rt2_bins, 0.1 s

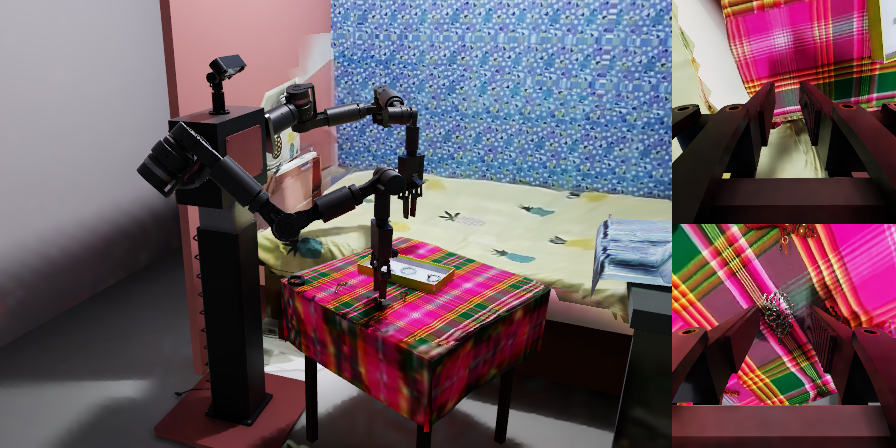R 500 -91 33, 0 0 -100, 54 -84 0, 44. L 482 358 132, 1 0 -100, -57 -82 0, 24. Camera 930 -1681 847, -32 88 -34, 94 34 0

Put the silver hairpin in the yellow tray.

0 128 128 126 128 128 128 120 128 128 128 128 128 128 181
